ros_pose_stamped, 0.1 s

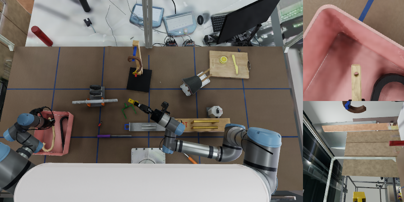R 383 62 403, 50 86 14, 7 12 -99, 7. L 296 737 73, 0 0 -100, 47 -88 0, 14. Camera 146 -32 1460, 23 0 -97, -1 -100 0
right_pose: {position: {x: 0.3826, y: 0.0624, z: 0.4035}, orientation: {x: -0.634, y: 0.171, z: -0.196, w: 0.728}}
right_gripper: {position: 0.0067}
left_pose: {position: {x: 0.2965, y: 0.7373, z: 0.0735}, orientation: {x: -0.970, y: -0.243, z: 0.001, w: 0.002}}
left_gripper: {position: 0.0142}

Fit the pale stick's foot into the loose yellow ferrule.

right_pose: {position: {x: 0.3826, y: 0.0624, z: 0.4033}, orientation: {x: -0.634, y: 0.171, z: -0.196, w: 0.728}}
right_gripper: {position: 0.0000}
left_pose: {position: {x: 0.2981, y: 0.7253, z: 0.1810}, orientation: {x: -0.977, y: -0.213, z: 0.001, w: 0.002}}
left_gripper: {position: 0.0000}
